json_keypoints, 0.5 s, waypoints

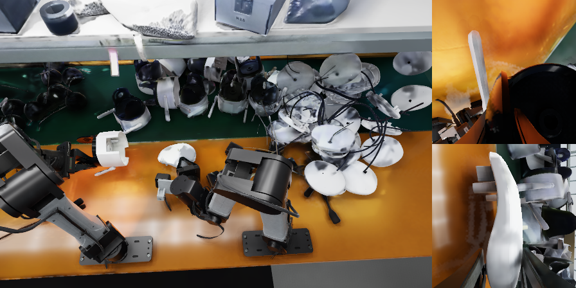R 249 44 50, 89 30 -35, 38 -5 92, 30. L 237 314 101, 24 -66 -72, 96 6 26, 18. Camera -143 -39 829, 51 -3 -86, -5 -100 1
{"right": {"points": [142.6, 7.9, 91.6, 239.7, 45.0, 26.6, 258.7, 42.7, 73.2]}, "left": {"points": [209.0, 392.4, 187.2, 255.3, 314.9, 106.0, 219.1, 312.6, 96.2]}}

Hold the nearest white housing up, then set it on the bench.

{"right": {"points": [139.6, 6.6, 87.2, 243.3, 40.9, 36.5, 250.7, 40.1, 55.1]}, "left": {"points": [209.7, 390.6, 194.4, 253.8, 310.4, 116.2, 234.9, 308.8, 109.7]}}
